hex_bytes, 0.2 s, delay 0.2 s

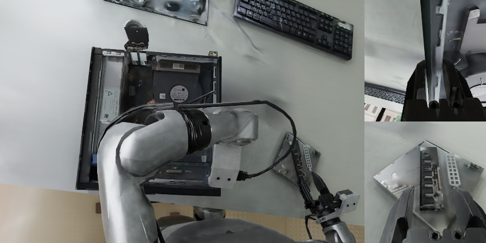R 578 663 12, -16 38 91, 99 0 17, 45. L 253 558 109, 21 97 15, -98 21 4, 19. Camera 700, 29 93 21, 95 -30 0

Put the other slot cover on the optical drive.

8546EC8D096D8127708CD7FC8127E281D7FA7FCFFF
